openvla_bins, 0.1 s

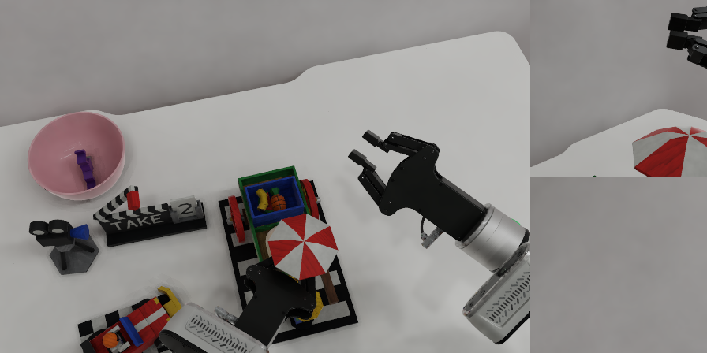R 112 -30 596, -80 -59 13, 52 -78 -36, 20. L 44 101 669, 49 -62 62, 86 45 -23, 8. Camera 804, 0 -46 -89

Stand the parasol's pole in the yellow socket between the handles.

128 128 128 128 128 128 86 128 128 129 127 129 129 0
